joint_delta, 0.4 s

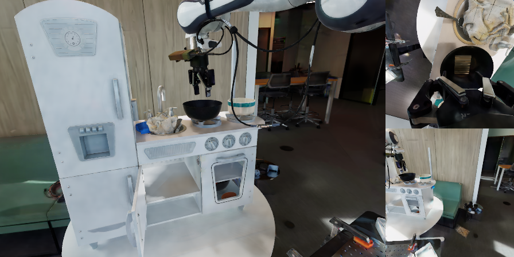R joints 17 27 -6 -69 -2 95 96, 681 121 398, 1 -9 -100, 100 7 0, 76. Camera -4 536 518, 84 -45 -31, -48 -88 -3

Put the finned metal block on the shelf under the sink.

R485546499567505481481499
